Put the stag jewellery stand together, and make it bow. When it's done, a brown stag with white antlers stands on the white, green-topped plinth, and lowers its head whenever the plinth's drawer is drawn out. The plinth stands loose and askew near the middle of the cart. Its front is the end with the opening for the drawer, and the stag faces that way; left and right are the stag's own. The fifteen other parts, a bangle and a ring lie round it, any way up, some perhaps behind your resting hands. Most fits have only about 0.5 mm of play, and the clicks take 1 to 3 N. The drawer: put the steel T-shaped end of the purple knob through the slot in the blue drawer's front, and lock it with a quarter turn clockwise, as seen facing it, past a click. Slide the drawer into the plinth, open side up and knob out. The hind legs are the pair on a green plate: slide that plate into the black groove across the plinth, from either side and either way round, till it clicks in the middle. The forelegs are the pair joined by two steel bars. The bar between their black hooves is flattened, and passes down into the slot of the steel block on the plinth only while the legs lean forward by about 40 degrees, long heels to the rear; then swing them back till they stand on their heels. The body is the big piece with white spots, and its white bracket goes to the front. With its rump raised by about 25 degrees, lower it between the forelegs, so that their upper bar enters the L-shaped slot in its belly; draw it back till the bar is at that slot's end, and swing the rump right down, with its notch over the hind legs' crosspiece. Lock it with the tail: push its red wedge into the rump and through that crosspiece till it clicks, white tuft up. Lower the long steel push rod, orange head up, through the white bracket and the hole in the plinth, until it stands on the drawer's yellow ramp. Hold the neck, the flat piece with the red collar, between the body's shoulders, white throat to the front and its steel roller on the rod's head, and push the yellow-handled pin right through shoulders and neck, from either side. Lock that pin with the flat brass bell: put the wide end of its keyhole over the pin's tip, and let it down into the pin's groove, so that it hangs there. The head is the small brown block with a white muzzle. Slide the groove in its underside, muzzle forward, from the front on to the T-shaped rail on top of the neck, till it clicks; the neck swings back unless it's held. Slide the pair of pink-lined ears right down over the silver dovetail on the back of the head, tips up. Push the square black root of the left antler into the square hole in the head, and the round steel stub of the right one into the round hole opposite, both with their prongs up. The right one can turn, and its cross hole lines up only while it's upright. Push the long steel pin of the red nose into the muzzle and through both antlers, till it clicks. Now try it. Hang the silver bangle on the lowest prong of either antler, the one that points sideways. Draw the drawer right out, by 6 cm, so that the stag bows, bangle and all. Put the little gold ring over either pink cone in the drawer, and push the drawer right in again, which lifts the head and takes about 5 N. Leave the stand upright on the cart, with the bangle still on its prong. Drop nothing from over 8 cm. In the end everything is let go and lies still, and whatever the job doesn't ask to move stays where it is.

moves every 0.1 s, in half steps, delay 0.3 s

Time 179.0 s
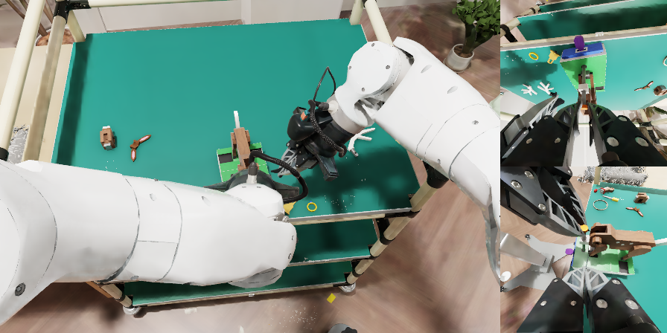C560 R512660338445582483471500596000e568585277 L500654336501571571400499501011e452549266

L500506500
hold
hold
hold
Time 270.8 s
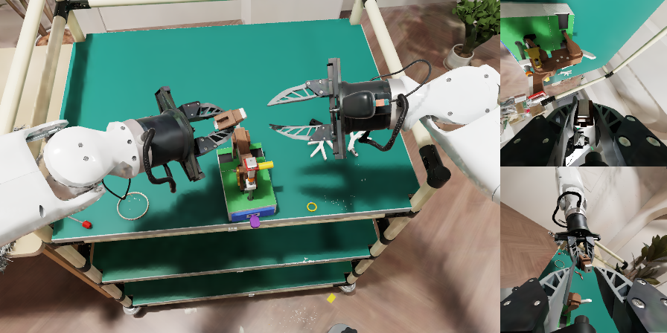C560 R506620342403522505492442581038e592597264 L492630348574538556463453580024e408565255

L512492499506512502490
L512492497506514502490
L510494497506512504490
L510494497508520506490
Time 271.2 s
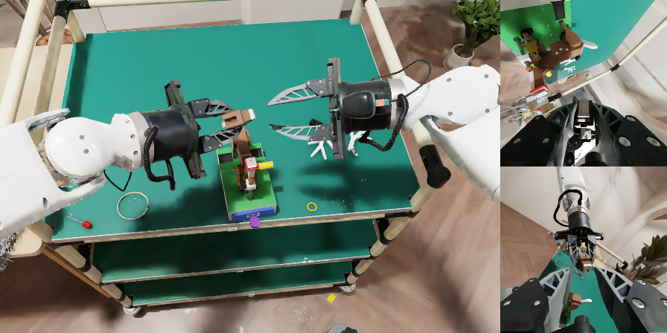C560 R506620342403522505492442581038e592597264 L496628347578537550473449582024e409566256

L512492495512530507490
L504496504510518505490
L500500506
hold
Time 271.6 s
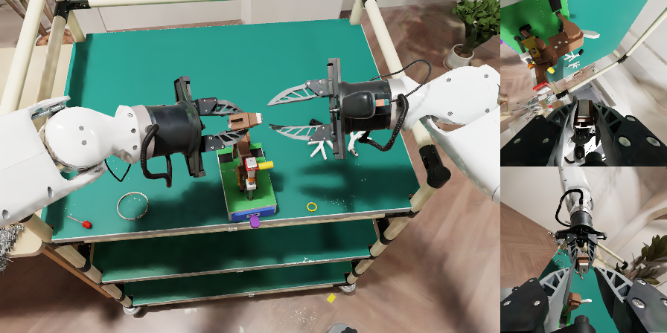C560 R506620342403522505492442581038e592597264 L498627345584538540486444582024e411566257

hold
hold
R484504501502502500500
R474506501
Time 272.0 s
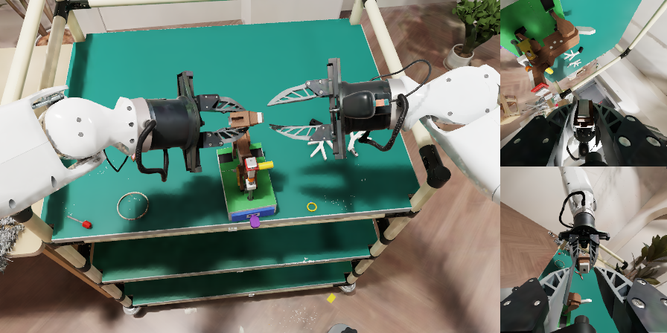C560 R506620342403522505492442581038e592597264 L498626346585538537491442581024e413567259

R474506495
R480506497500500498500
R480506499
R480506499
R486504499
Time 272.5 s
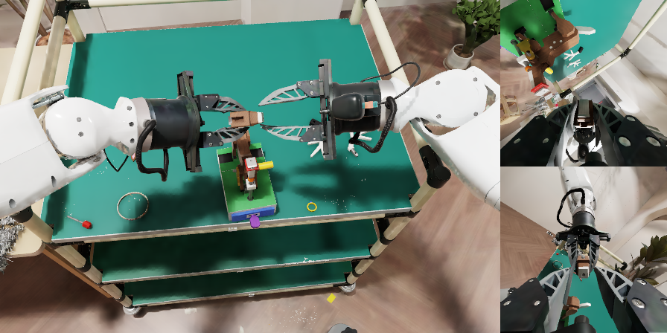C560 R502620342403521507493441581038e591597264 L498626346585538537491442581024e413567259

R488506501
R488506501
R486506501
R492504500500500498463
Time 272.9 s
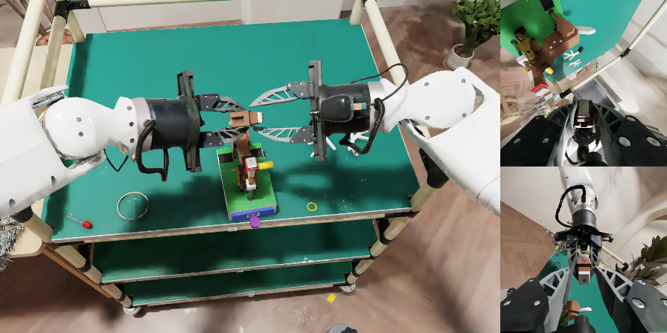C560 R499621342403522507492441580038e590597265 L498626346585538537491442581024e413567259

R498504500500500498463
R500502500500500498477
R500502500498500498477
R500502500498500498477
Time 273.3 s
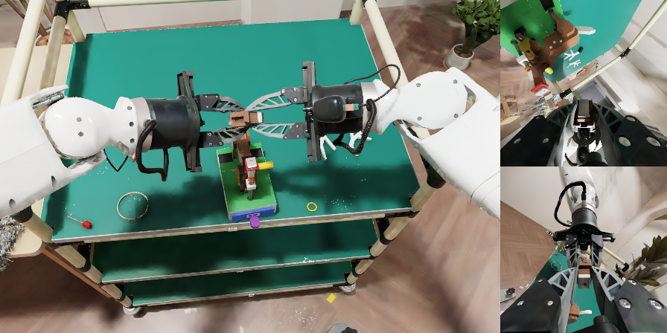C560 R497621342403522507492441580024e589598266 L498626346585538537491442581024e413567259

hold
hold
hold
hold
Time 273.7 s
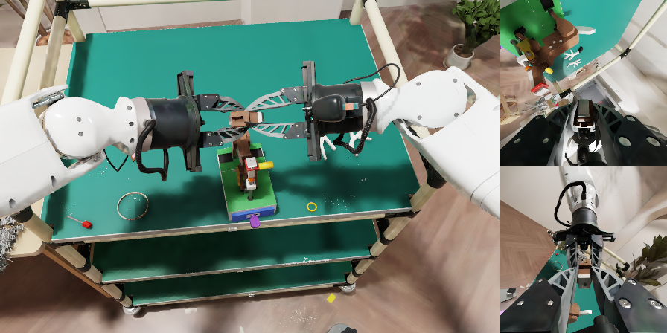C560 R497621342403523507492441581024e589598266 L498626346585538537491442581024e413567259

L500500500500500500514
L500500500500500500513
L500500500500500500511
hold
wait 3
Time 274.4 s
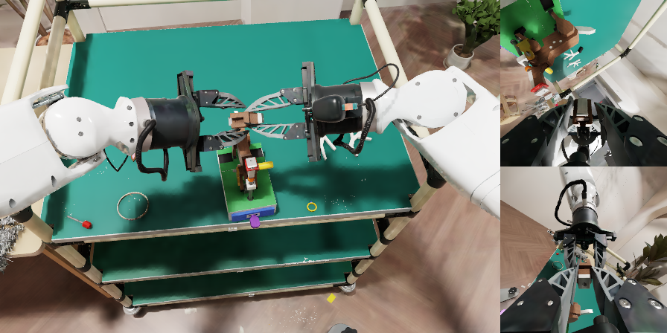C560 R497622342403523507492442581024e589597266 L498626346585538537491442581036e413567259

L474500497
L450500493
R500496500506502498490 L454502498
R500494500510502495490 L478502499
R502494496519502485490 L494500500
R502494496527504477490 L496502500
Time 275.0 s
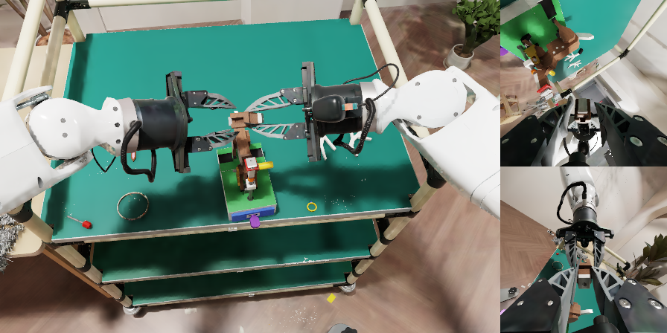C560 R497622342403523507492441580024e590597265 L493626345585537537491441581036e411567257

R501492490529502476490 L496502500
R499496486529502476490 L496502500
R501500486529502478490 L496502500
R501502484529502478490
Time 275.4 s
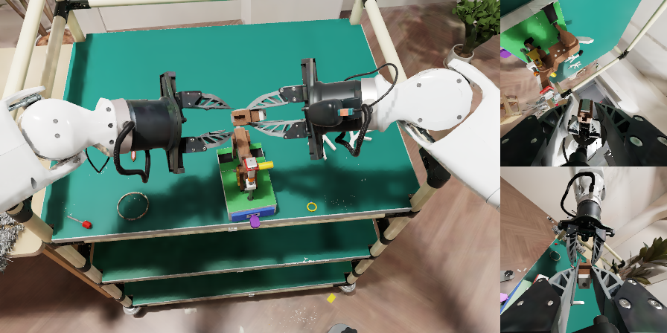C560 R497621342407533514486431571024e594594263 L492626345585537537491442581036e410567257

R501504482529502476490
R501506480529502476490
R501508480527504477490
R501510478527504477490
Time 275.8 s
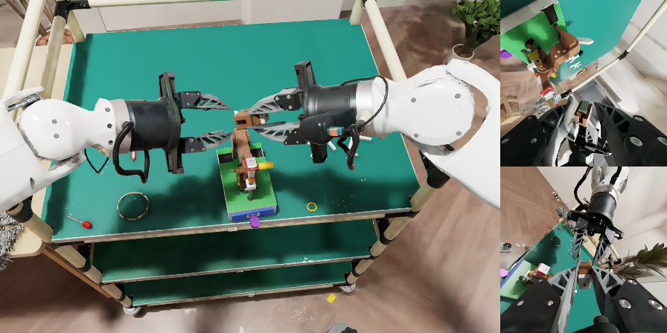C560 R498622341414545525474420555024e599591260 L492626345585538537491442581036e410567257

R501512476529502476490 L500498500496498498500
R501514476529502476490 L500498500492496496500
R499516474527502477490 L498498498480492491500
R499518474527502477490 L498496498469488486500
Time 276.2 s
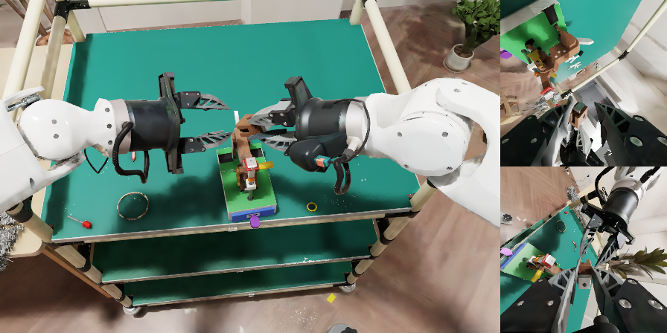C560 R499624338424553539461416538024e604588256 L492626345585538537491442581036e410567256

R501520474529502476490e509510488 L496498498467488484500
R501520474529502476490e507512490 L496498498469488484500
R500522472527502477490 L494500498467486484500
R501522474527502477490 L496500498467486484500
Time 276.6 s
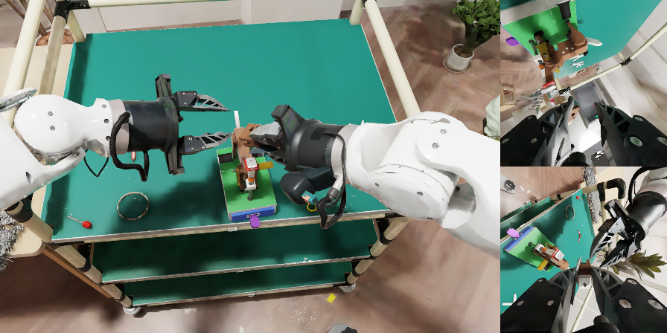C560 R500627334435555553447418521024e606588253 L491626345585538536482457588036e409567256

R501526474525502477490 L498502496467488484500
R501526474525504477490 L500504494467488484500
R499526474527502475490 L498504496467486484500
R497526474527502475490 L498504496467488484500
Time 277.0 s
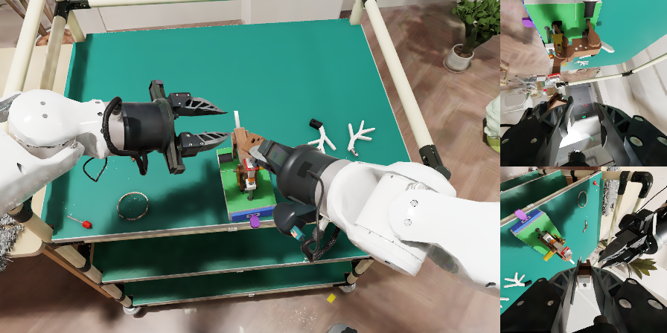C560 R501631331447552566433426505024e607589253 L490626344586537535470481593036e408569255

R499526476525502477490 L500506494467488484500
R497526476525502477490 L498506496467488484500e490520495
R499526480525504475490 L498508494467488484500e490522493
R497526480525502475490 L498508496467488484500
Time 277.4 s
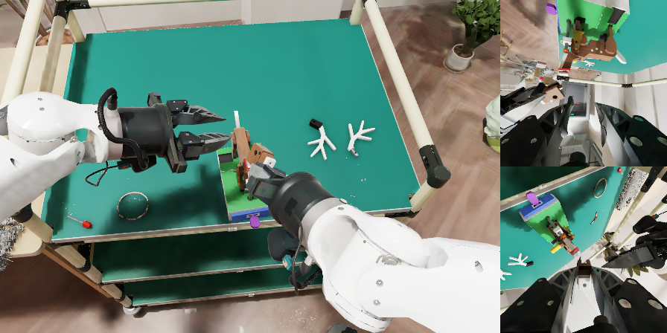C560 R502634328458545579421439493024e604591255 L490627343587536534460508592036e407571255

R499524482525502477490 L498508494467488484500
R501524486525502477490 L500508494467488484500
R501522490527504475490 L500510494465488486500
R500520494527504475490e467536512 L500510494465488486500
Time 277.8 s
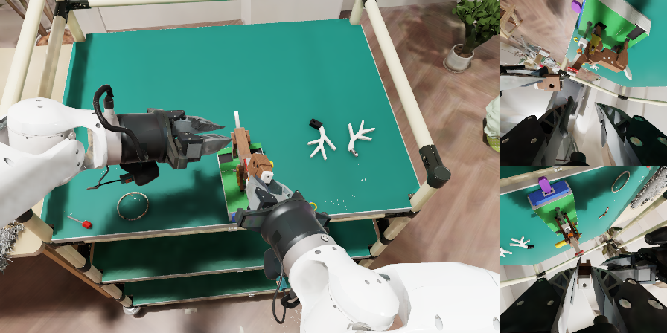C560 R502637325467533588411456484024e599594259 L489629342588535533455534583036e406574254

R498520496525504475490e472540506 L500508494467488484500
R502520498525506475490 L500512494467488484500
R500516502527504475490 L502512494465488484500
R500514504527504475490 L502512494465488486500
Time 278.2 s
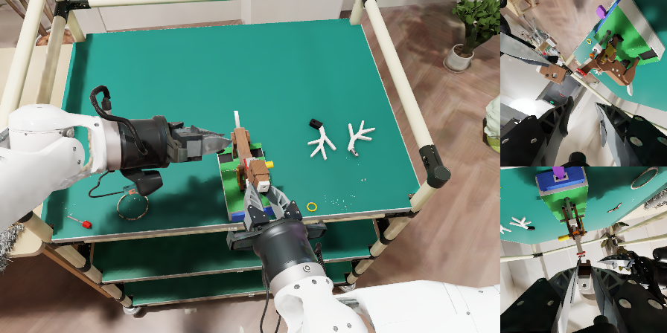C560 R502640324475518595405477479024e592599263 L489631341588534533453557567036e405576254

R502510504515502485490e495538484 L500512494467490486500
R500510500502500494490e511534475 L500512494467490484500
R508506500 L500514496467488486500
L502512496465488486500
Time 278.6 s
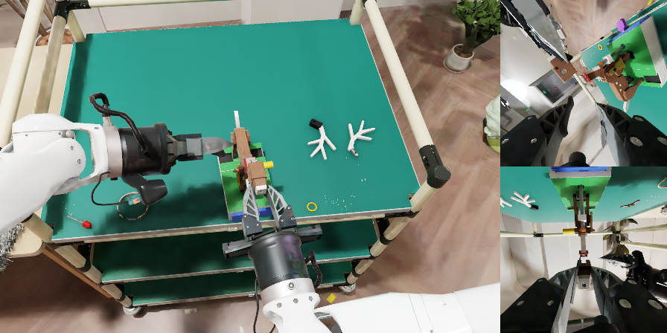C560 R502641325479503598402497479024e587605264 L489633339589534531455576546036e405578253

L502510494465490486500e496522496
Re511522481 L502512494467490486500e496524496
Re511528475 L500512496467488484500
R504504500 L500514496465488486500
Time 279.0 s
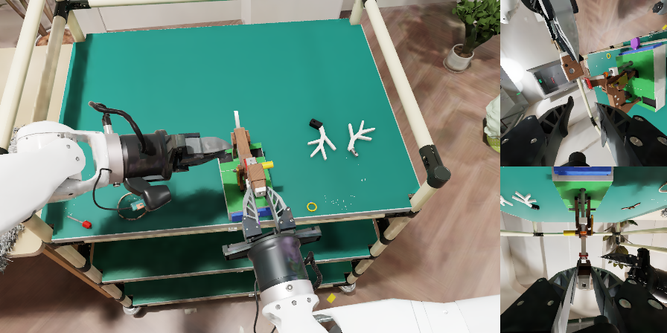C560 R502642325479503598402498480024e588609261 L490636338590533530460589522036e404580253

L502512496465490486500
L504512496467490486500
Re507524476 L504516494465490488500
Re509528474 L504516494465490488500
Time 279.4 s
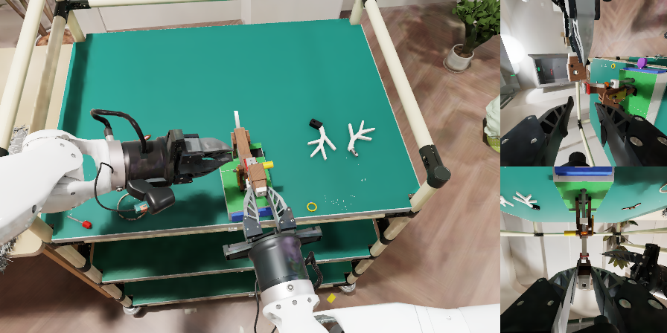C560 R502642325480503598402498480024e589612259 L490638337590531529469595495036e404584253

R506504500 L504514496465490486500
L506514494465490486500
L506516494465492488500
Re505520480 L506514494465492488500
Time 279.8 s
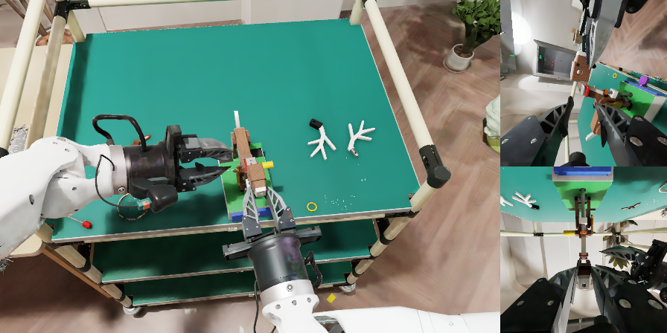C560 R502642325480503598402498480024e590614257 L490641336591530529479593469036e405584253

Re505522478 L504512496467490488500
R502504498 L506512496467490488500e502516500
L508512498465492488500e504520500
L506508500465490486500
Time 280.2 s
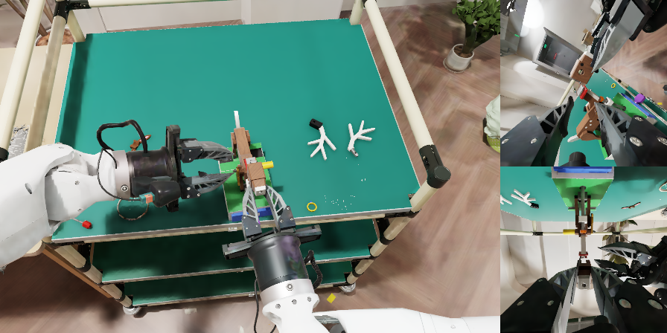C560 R502642325479503598402498479024e590615255 L491643335592529527490583445036e406585254

L506506502467490486500
Re503518480 L508506498465492488500
Re503520478 L508508500465492488500
R504504500 L508506500465490488500e502520498
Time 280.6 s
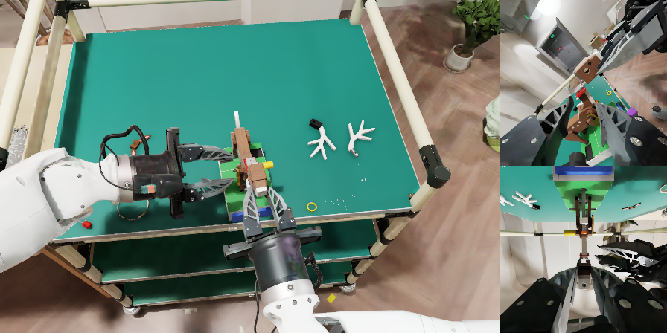C560 R502642325480503598402498480024e591617254 L492646335592529526501566425036e407588254

L508508500465490488500e502522496
L506500502465490486500
L506502504465490488500
Re503516484 L510500505467492488500
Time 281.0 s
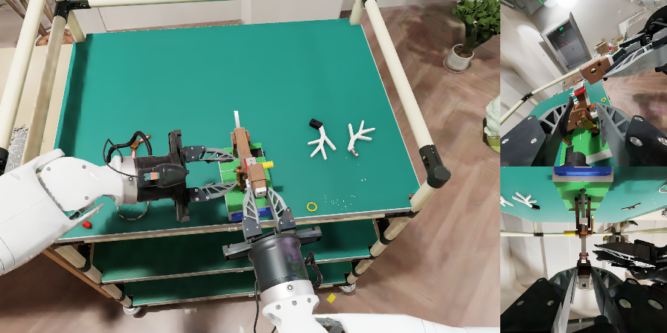C560 R502642324480503598402498480024e591619252 L493647334593528524510544411036e408590255

Re503514486 L508500502480496493500
L504500502
L502498502
L502496502
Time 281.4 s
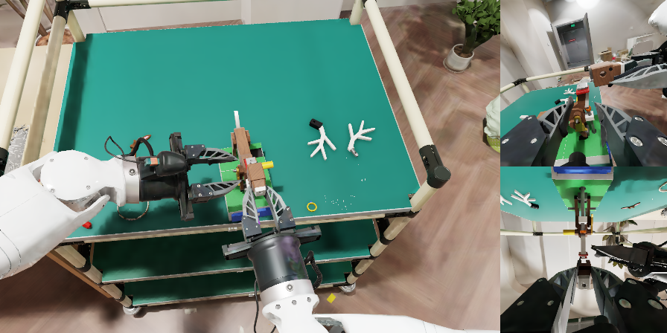C560 R502642324479503598402498479024e591620251 L494648335593527523518520404036e408592255

L502496502
hold
hold
hold
hold
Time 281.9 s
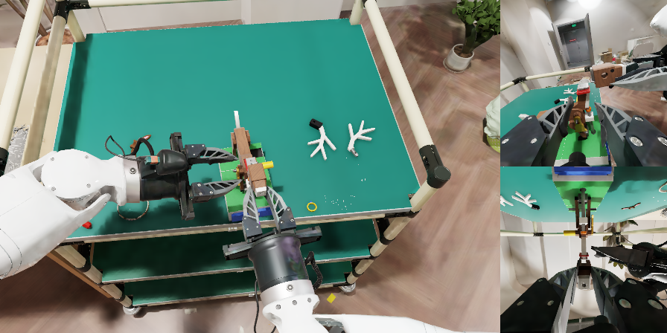C560 R502642325479503598402498480024e591620250 L494648335593527523519519404036e409592255

R498500504 L510502503502498498500
R498502508 L516506505
R498502508 L518508501
R496500506502498500490 L514506503
R496498504 L508502502
